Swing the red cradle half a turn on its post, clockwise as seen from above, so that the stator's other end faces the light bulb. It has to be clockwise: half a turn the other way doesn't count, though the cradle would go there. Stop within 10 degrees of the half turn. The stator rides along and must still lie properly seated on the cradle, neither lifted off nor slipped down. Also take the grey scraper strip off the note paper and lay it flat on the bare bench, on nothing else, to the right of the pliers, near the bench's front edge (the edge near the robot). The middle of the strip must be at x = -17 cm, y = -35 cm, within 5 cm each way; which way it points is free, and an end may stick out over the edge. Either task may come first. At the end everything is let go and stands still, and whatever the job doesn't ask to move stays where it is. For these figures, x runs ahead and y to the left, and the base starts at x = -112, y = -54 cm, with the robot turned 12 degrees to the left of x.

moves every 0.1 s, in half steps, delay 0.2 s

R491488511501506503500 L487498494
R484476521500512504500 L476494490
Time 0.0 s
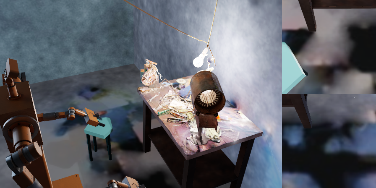C535 R513888529566569529539500408088e395846474 L424891704569565531540501408088e298848654 E500530

R466454548501522512500 L450494480
R449436567502530516500 L430492471
R445426581504534517500 L416492463
R441426585503536519500 L405494458
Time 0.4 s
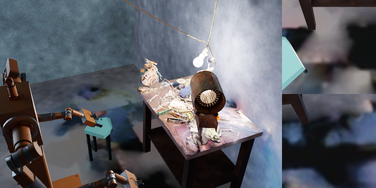C535 R507882535564575519526502403088e393846486 L417890701570565531540500408088e291848651 E500530

R442422588504536517500 L403494457
R442422588504534517500 L401496457
R443422584504534517500 L401494457
R443420584504536517500 L403494457
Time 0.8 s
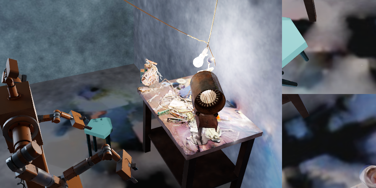C535 R494866551556583502497504400088e392838515 L397889692570565531540500408088e272844642 E500530

R442422584503536519500 L403496457
R444420587504536517500 L400496458
R449420582504534515500e537422571 L409494462
R449426576502532516500e546424555 L417494466
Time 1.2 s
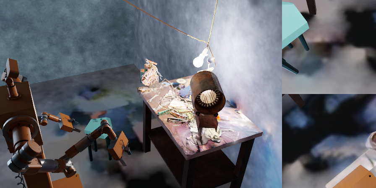C535 R480850569542590490469503405088e395823538 L377888683570565530540500408088e253835631 E500530

R466448553500522511500 L441496476
R482460536502514505500 L459500484
R493482516501508503500 L484498493
R501496503e516500494 L496498498
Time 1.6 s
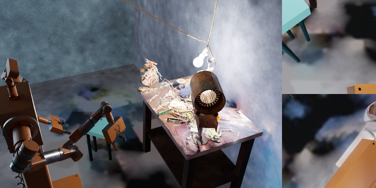C535 R470838584529594484450500413088e401809550 L362887676569565530540500408088e240825622 E500530

R503500497e514506489 L500496500
R506500496 L501496503
R503500497 L501496503
R503500497 L502496501
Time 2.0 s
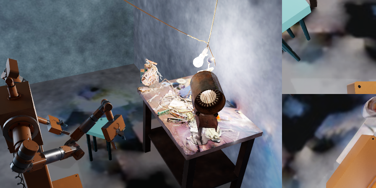C535 R469836585527595483449500414088e403807551 L360887676569566530540500408088e239823621 E500530

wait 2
B505502501
B509503501
B514504501
B517505502
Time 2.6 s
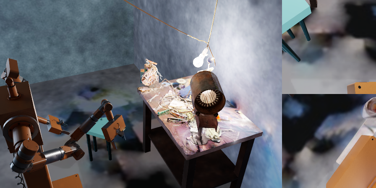C535 R470836585528595483448500414088e403808551 L360887676569565531540500408088e239823621 E500530

B518506502
B518506502
B518506502
B518506502
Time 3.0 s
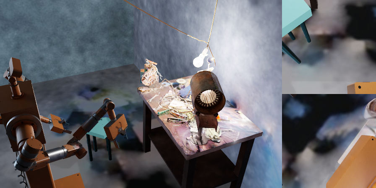C535 R473836588528595483448500414088e406808554 L364887679569565531540500409088e242823623 E500530

B518506502
B518505502
B518505501
B518505502
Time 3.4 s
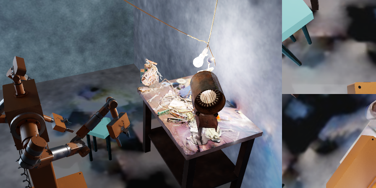C535 R477836592528595483449500414088e410808557 L367887682569565531541500409088e246823626 E500530

B518506502
B518506502
B518506502
B518506502
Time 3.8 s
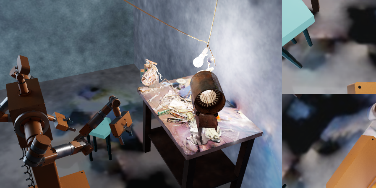C535 R480836595528595483449500414088e414808561 L370887685569565531541500409088e249823629 E500530

B518506502
B518506502
B518505502
B518505502
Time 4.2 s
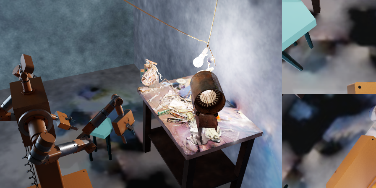C535 R484836599528595483449500414088e418808564 L374887689569565531541500409088e253823632 E500530

B518505502
B518506502
B518506502
B518506502
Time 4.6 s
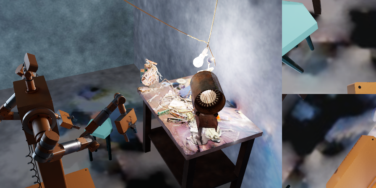C535 R488836603528595483450500414088e422808567 L377887692569565532542500409088e256823635 E500530

B518506502
B518506502
B518506502
B518505502
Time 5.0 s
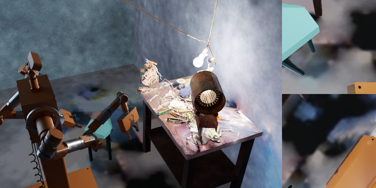C535 R492836606528595483450500413088e426808571 L380887695569565532542500409088e260823638 E500530

B518505502
B518505502
B518506502
B518506502
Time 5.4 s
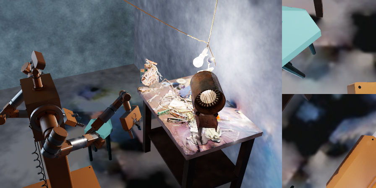C535 R495836610528595484450500413088e429808574 L384887698569565532542500409088e263823640 E500530

B518506502
B518506502
B518506502
B518505502
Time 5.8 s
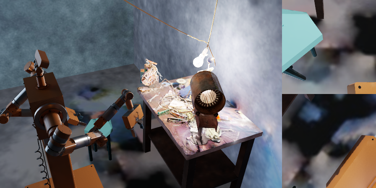C535 R499836614528595484450500413088e433808578 L387887702568565532543500410088e267823643 E500530

B518505502
B518505501
B518506501
B518506502
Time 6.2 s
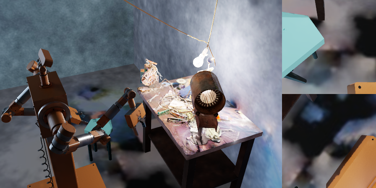C535 R503836617528595484451500413088e437808581 L390887705568565533543500410088e271823646 E500530

B518506502
B518506502
B518506502
B518506502
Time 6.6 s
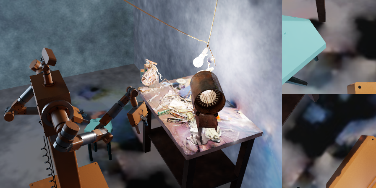C535 R506836621528595484451500413088e441808585 L394887709568565533543500410088e274823649 E500530

B518505502
B518505502
B518505502
B518506502
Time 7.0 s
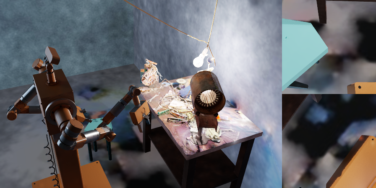C535 R510836625528595484451500413088e444808589 L397887712568565533544500410088e278823652 E500530

B518506502
B518506502
B518506502
B518506502
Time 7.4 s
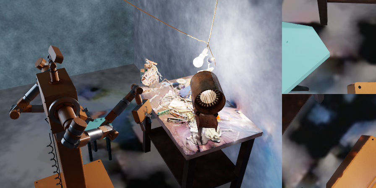C535 R513836629528595484452500412088e448808592 L400887715568565533544500410088e281823655 E500530

B518505502
B518505502
B518505502
B518506502
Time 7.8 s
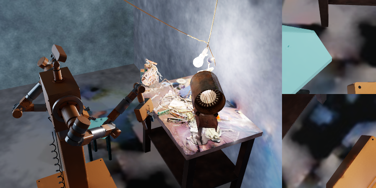C535 R517836633528595484452500412088e452808596 L404887719568565534544500410088e285823658 E500530

B518506502
B518506502
B518506502
B518506502
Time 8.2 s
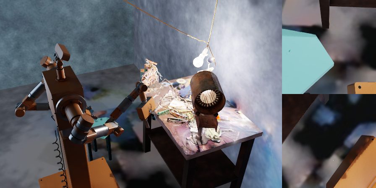C535 R520836636528595484452500412088e456808599 L407887722568565534545500410088e288823661 E500530

B518505502
B518505502
B518505502
B518506502
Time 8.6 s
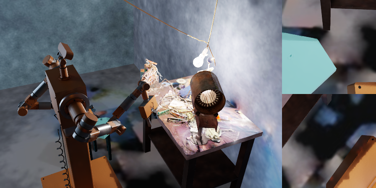C535 R524836640528595484453500412088e459808603 L410887725568565534545500411088e292823664 E500530

B518506502
B518506502
B518506502
B518506502
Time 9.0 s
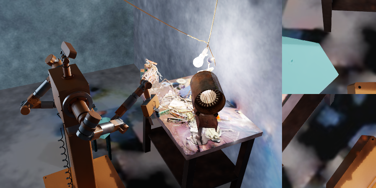C535 R528836644528595484453500412088e463808606 L413887729568565534545500411088e295823667 E500530

B518505502
B518505502
B518505502
B518506502
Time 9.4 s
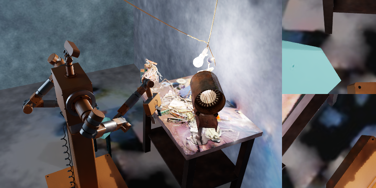C535 R531836648529595485453500412088e467808610 L417887732567565535545500411088e298823670 E500530

B518506502
B518506502
B519506502
B519505502
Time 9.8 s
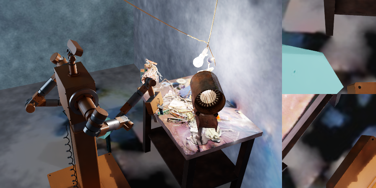C535 R535836652529595485454500411088e470808614 L420887736567565535546500411088e302823673 E500530

B518505502
B518505502
B518506502
B518506502
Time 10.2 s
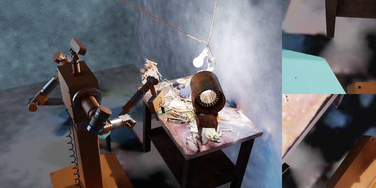C535 R538836656529595485454500411088e474808617 L423887739567565535546500411088e305823676 E500530

B518506502
B518506502
B518506502
B518506502
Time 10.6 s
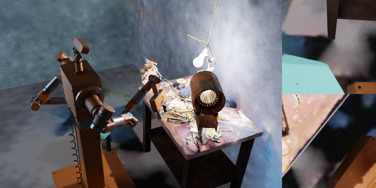C535 R542836659529595485454500411088e478808621 L426887743567565535546500411088e309823679 E500530

B518505502
B518505501
B518505502
B518506502
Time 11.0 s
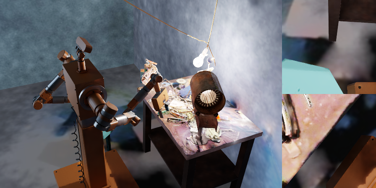C535 R545836663529595485454500411088e481808625 L430887746567565535547500412088e312823682 E500530

B518506502
B518506502
B518506502
B518505502
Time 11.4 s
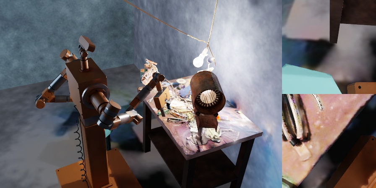C535 R549836667529595485455500411088e485808628 L433887750567565536547500412088e316823686 E500530

B518505502
B518505502
B518506502
B518506502
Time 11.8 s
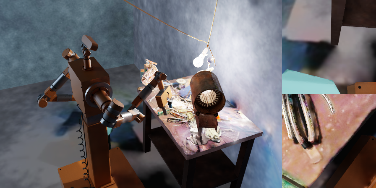C535 R552836671529595485455500411088e488808632 L436887753567565536547500412088e319823689 E500530

B518506502
B518506502
B518505502
B518505502
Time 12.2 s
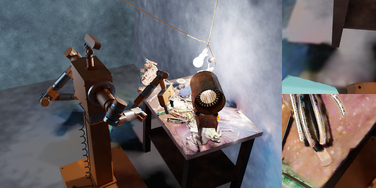C535 R555836675529595485455500410088e492808636 L439887757567565536548500412088e322823692 E500530

B518505502
B518506501
B518506502
B518506502
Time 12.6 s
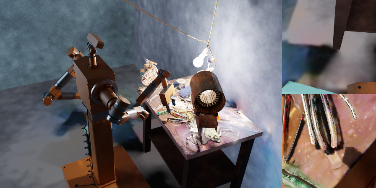C535 R559836679529595485456500410088e495808639 L442887760566565536548500412088e326823695 E500530

B518506502
B518506502
B518505502
B518505502
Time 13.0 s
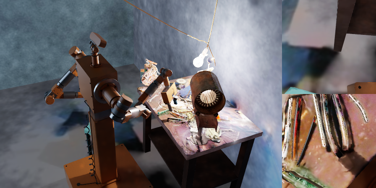C535 R562836683529595485456500410088e499808643 L445887764566565537548500412088e329823698 E500530

B518505502
B518506502
B518506502
B518506502
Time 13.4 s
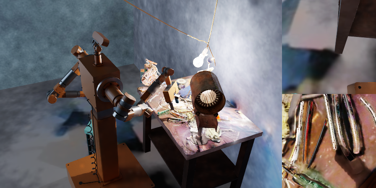C535 R566836687529595486456500410088e503808647 L448887767566565537549500413088e332823701 E500530

B519506502
B519505502
B518505502
B518505502
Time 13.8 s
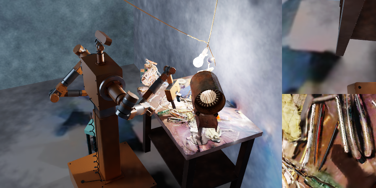C535 R569836691529595486457500410088e506808651 L452887771566565537549500413088e336823704 E500530

B518506502
B518506502
B518506502
B518506502
